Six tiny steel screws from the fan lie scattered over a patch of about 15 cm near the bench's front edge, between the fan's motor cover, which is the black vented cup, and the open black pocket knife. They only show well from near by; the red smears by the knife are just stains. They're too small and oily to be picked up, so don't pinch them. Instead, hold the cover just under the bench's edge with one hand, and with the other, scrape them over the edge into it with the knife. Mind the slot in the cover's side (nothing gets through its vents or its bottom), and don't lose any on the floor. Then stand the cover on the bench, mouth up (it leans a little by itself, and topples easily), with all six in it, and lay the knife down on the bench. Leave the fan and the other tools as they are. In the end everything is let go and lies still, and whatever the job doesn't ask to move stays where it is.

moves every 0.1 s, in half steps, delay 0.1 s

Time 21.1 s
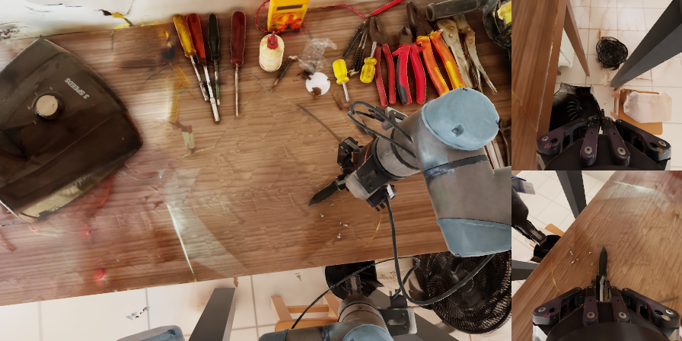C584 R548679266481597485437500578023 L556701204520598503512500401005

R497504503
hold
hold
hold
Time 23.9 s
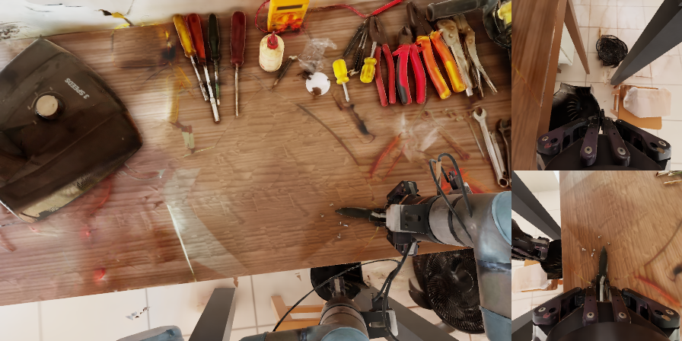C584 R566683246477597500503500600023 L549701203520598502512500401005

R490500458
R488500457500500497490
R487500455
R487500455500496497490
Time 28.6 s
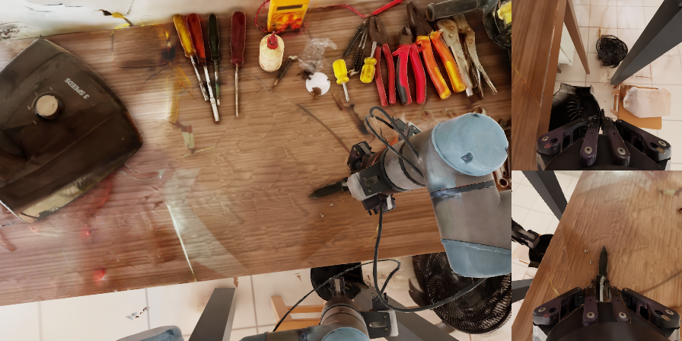C584 R552682264481598492461500592023 L549701203520598502512500401005

R506508473
R507504466
R508500461
R508500459
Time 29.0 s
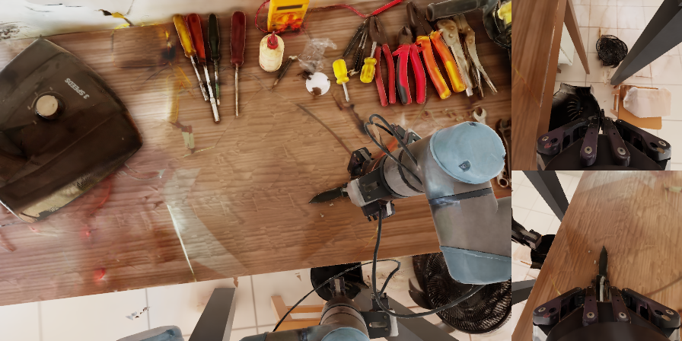C584 R552683260481598491462501592023 L549701203520598502512500401005

R508500456
R508500453501500499490
R508500453
R509500451
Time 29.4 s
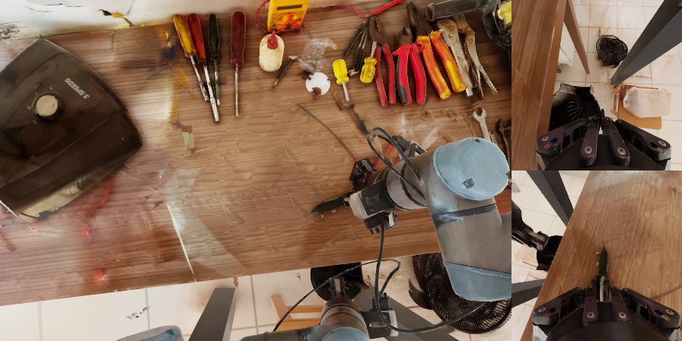C584 R553684255481598491462501592023 L549701203520598502512500401005

R509500451
R509500451
R509500451
R508500453501500499490
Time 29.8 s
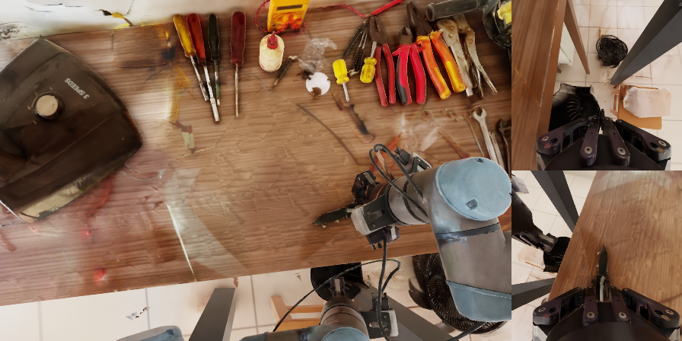C584 R554684249482598492462501592023 L549701203520598502512500401005

R508500453
R509500451
R509500451
R509500451501502499490
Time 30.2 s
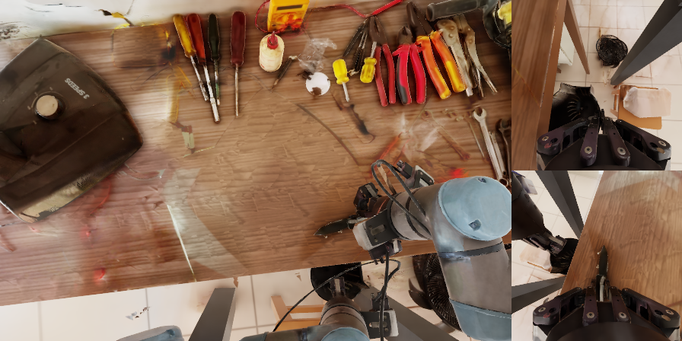C584 R555684243482598492462501592023 L549701203520598502512500401005

R509500451501504499490
R509500449501506499490
R509500449501508499490
R509500449501508499490
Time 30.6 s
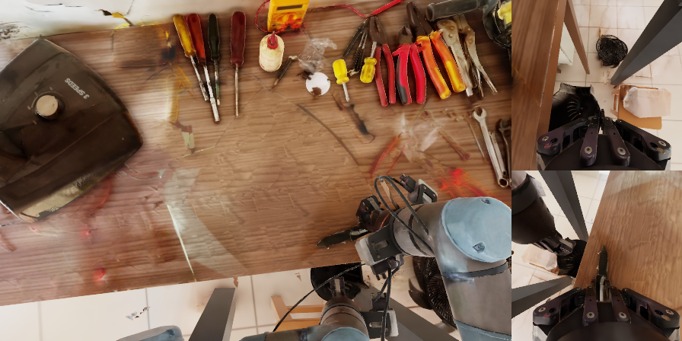C584 R556684237483598493464500593023 L549701203520598502512500401005

R509500449501508499490
R509500449501510499490
R511500447501510499490
R511500447500512500490
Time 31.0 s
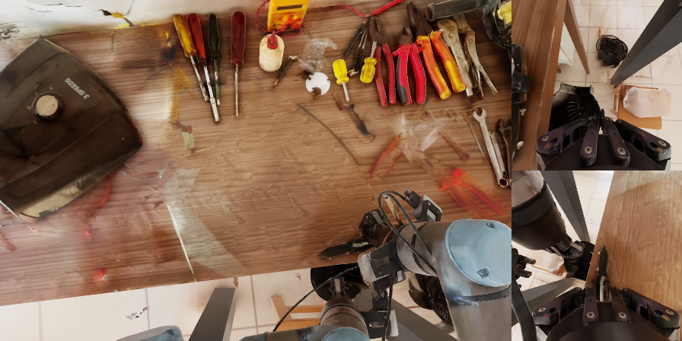C584 R557684232483598494467500594023 L549701203520598502512500401005

R511500447500512500490
R508500450500510500490
R508500453500508500490
R504498463
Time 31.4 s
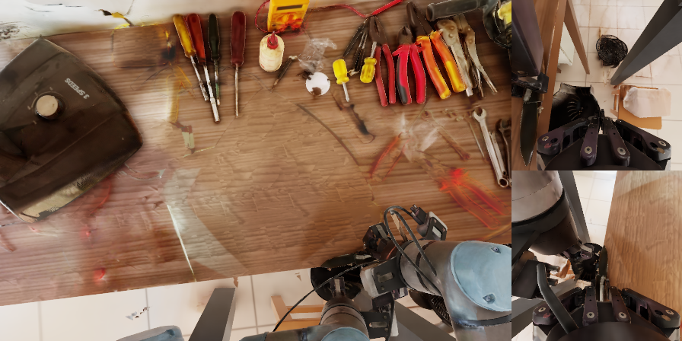C584 R558684226483598494471500596023 L549701203520598502512500401005

R504494472
R501484490
R499476504
R507468542
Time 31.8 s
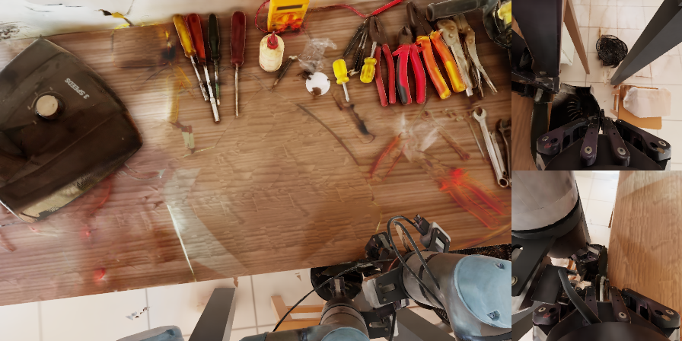C584 R559683223483598494472501596023 L549701203520598502512500401005

R516460580
R527464601
R533472612500504500490
R531482596
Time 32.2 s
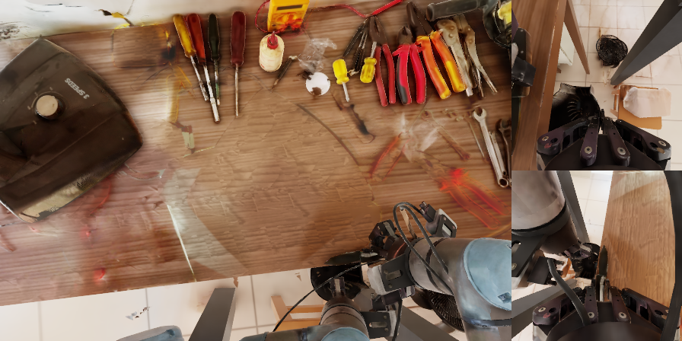C584 R561678232483598495472500596023 L549701203520598502512500401005

R526488578
R519494553
R513496531
R508498518
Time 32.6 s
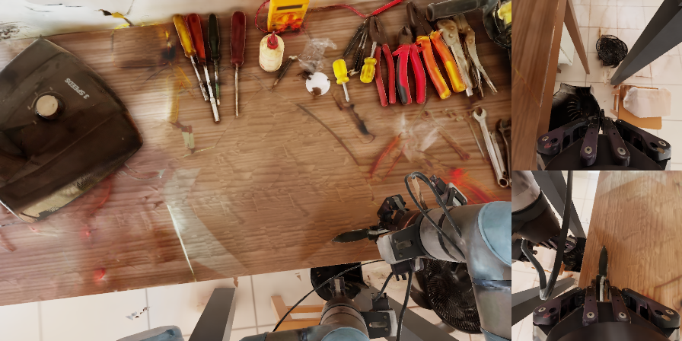C584 R563677241483598495474501596023 L549701203520598502512500401005

R503500508
R502500504
hold
hold
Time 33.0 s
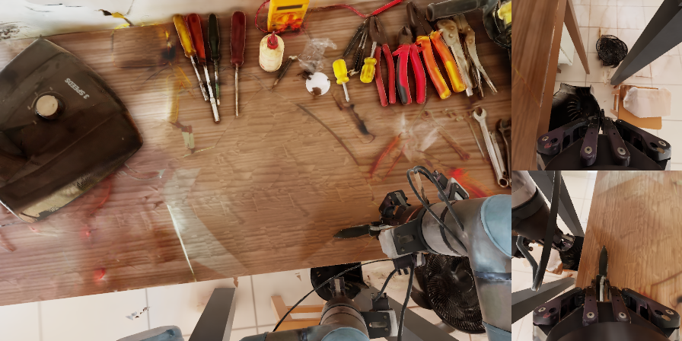C584 R564677242483598495474501597023 L549701203520598502512500401005

hold
R509500505 L501502493
R516502509 L502502486
R538502524 L504504466
R555504537 L505506447
R576504551 L507484430
R589506560 L506462419
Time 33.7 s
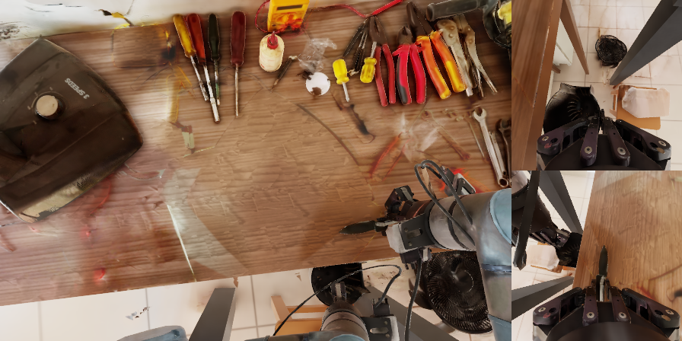C584 R570677246483598495474500597023 L550701197520598502512500401005

R596506564 L503414435
R601508568 L498374455
R589518560 L495342473
R576526551 L491322486
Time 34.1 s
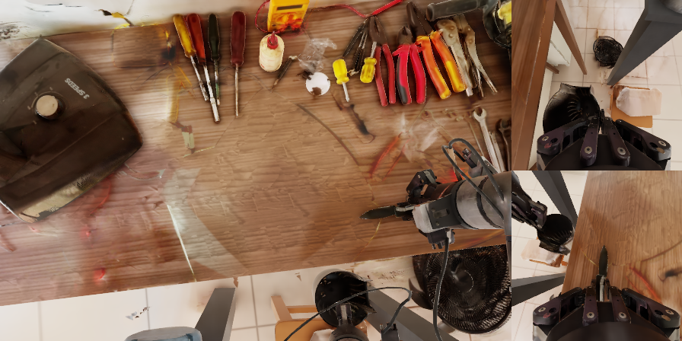C584 R580678253483598495474500597023 L550691191520598502512500401005

R552532535 L491310492
R534532523 L488304495
R519528512 L485304508503500497495
R509522505 L481306518
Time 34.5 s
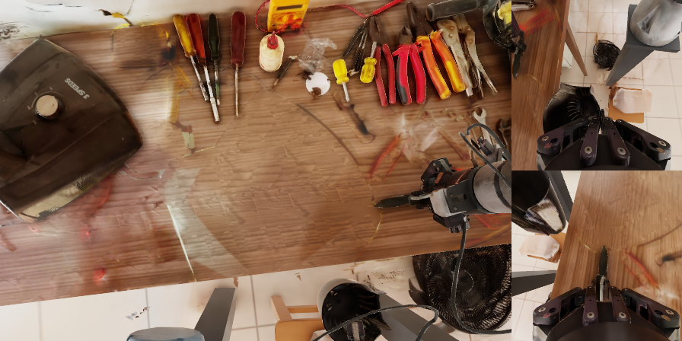C584 R586682257483598495474501597023 L549665190520598503512500401005

R504514501 L470344559511498494495
R501510499 L460380597518498489495
R500506497 L455428629523498486495
R500504497 L450464652528498485495
